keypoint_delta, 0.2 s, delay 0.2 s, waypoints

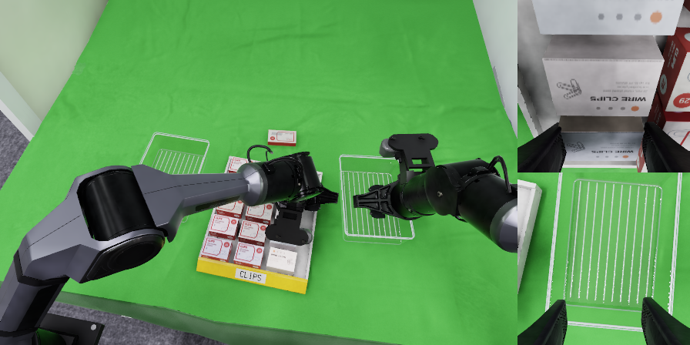R 232 563 280, -4 93 37, 100 2 5, 50. L 71 649 336, 7 94 35, -98 0 20, 51. Camera 689, 0 85 52, 100 0 0

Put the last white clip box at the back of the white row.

R500499501504501499495501499 L499503500508500497493500500
